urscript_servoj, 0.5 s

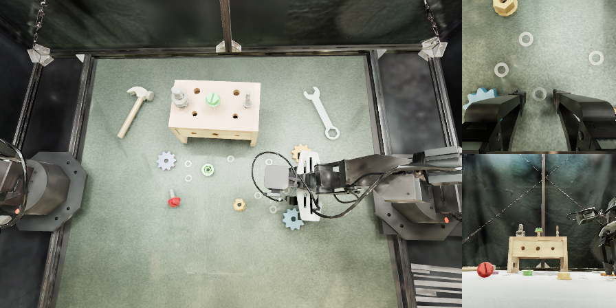R joints -3 -3 53 -2 22 4, 9 -162 18, -1 33 -95, 100 -5 -3, 31. L joints -7 -50 34 3 96 -5, 0 335 260, -1 -20 -98, 100 -1 -1, 49. Camera -58 -45 645, 25 5 -97, 2 -100 -5
servoj([-0.0474, -0.0520, 0.9270, -0.0306, 0.3755, 0.0640]) # right
rq_move(118) # right
servoj([-0.1297, -0.8684, 0.5883, 0.0593, 1.6752, -0.0827]) # left
rq_move(41) # left

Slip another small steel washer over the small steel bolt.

servoj([-0.0490, -0.0243, 0.9362, -0.0285, 0.3398, 0.0575]) # right
rq_move(38) # left
